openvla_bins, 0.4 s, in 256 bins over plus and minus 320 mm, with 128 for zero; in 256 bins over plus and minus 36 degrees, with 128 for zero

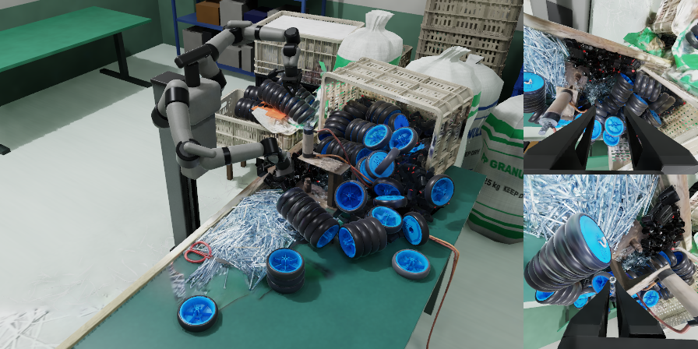R 115 6 1849, 37 51 78, -8 -81 58, 9. L 146 -370 2068, 17 76 63, 32 -64 70, 44. Camera 1287, 0 -83 -56

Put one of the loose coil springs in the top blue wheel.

129 190 81 87 191 178 0 128 128 128 128 128 128 126
